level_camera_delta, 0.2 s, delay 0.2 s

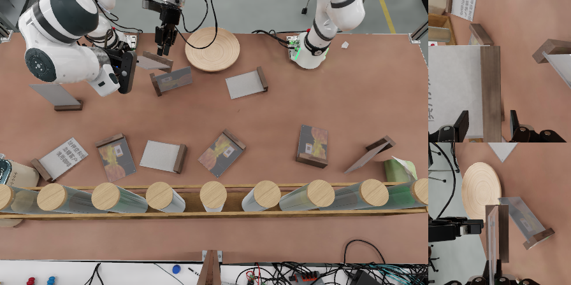R -280 661 548, 26 74 62, -30 67 -68, 7. L -207 752 670, -29 71 -64, 28 71 65, 50. Camera 1046, 0 94 35, 100 0 0

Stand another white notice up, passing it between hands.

R465494500493497500493 L559480526508478502526
